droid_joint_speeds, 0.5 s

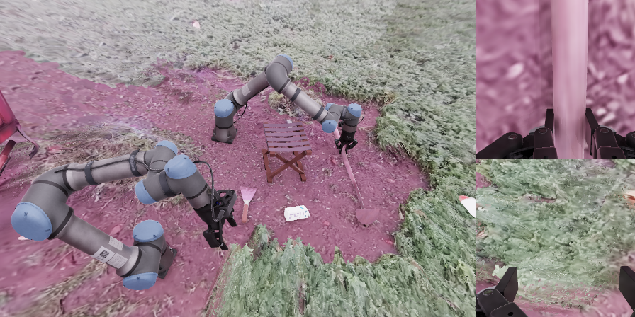R joints -73 -53 -112 -77 81 14, 373 -543 430, 48 -2 -87, -1 -100 1, 87. L joints 83 -46 76 -120 -90 -112, 748 516 17, 0 0 -100, 97 25 0, 27. Camera 569 -1113 1304, -22 72 -67, 96 29 0

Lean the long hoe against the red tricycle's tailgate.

[0.00, 0.00, 0.00, 0.00, 0.00, 0.00, 0.00, 0.00, -0.08, -0.03, 0.11, 0.00, 0.00, 1.00]
